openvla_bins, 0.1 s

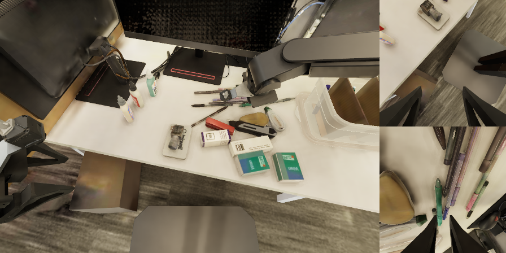R 206 -93 533, 23 16 96, -21 -95 21, 17. L -218 82 288, 43 23 88, 49 75 -44, 56. Base. Camera 461, 0 -50 -87

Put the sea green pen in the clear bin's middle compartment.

127 131 132 127 127 130 45 128 128 128 128 128 128 146 128 128 128
